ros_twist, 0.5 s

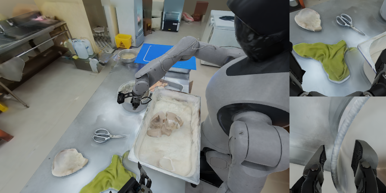R 516 40 86, 24 6 -97, 42 -91 5, 45. L 352 449 234, 89 -36 -29, -37 -93 2, 121. Camera 252 495 773, 25 -62 -75, -93 -38 0

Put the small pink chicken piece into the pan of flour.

right_twist: {linear: {x: -0.031, y: -0.045, z: 0.152}, angular: {x: -0.02, y: -0.13, z: 0.07}}
right_gripper: {position: 0.045}
left_twist: {linear: {x: 0.000, y: 0.000, z: 0.000}, angular: {x: 0.00, y: 0.00, z: 0.00}}
left_gripper: {position: 0.121}
